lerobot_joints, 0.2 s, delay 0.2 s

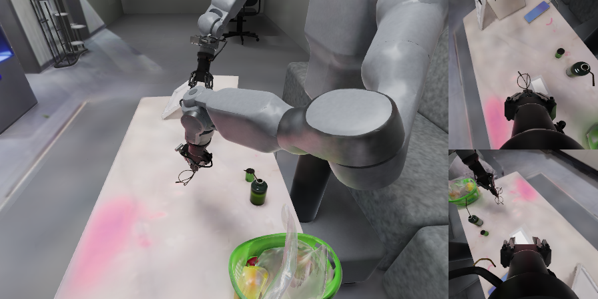R joints 60 29 -128 106 74 -17 -19, 434 -237 243, 22 41 -89, 85 -53 -4, 59. L joints 5 -44 52 -98 5 22 54, 446 90 156, 13 -31 -94, -89 38 -25, 3. Camera 396 708 713, -6 -79 -61, -100 7 0
{"right_j1.pos": 59.8, "right_j2.pos": 29.4, "right_j3.pos": -127.8, "right_j4.pos": 105.7, "right_j5.pos": 74.0, "right_j6.pos": -16.6, "right_j7.pos": -19.3, "right_grip.pos": 67, "left_j1.pos": 5.4, "left_j2.pos": -44.0, "left_j3.pos": 51.7, "left_j4.pos": -98.1, "left_j5.pos": 5.3, "left_j6.pos": 21.7, "left_j7.pos": 53.8, "left_grip.pos": 3}

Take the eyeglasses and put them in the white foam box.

{"right_j1.pos": 55.3, "right_j2.pos": 33.0, "right_j3.pos": -122.7, "right_j4.pos": 106.9, "right_j5.pos": 74.8, "right_j6.pos": -14.7, "right_j7.pos": -16.9, "right_grip.pos": 75, "left_j1.pos": 6.0, "left_j2.pos": -46.9, "left_j3.pos": 51.3, "left_j4.pos": -99.8, "left_j5.pos": 6.4, "left_j6.pos": 25.7, "left_j7.pos": 50.9, "left_grip.pos": 0}
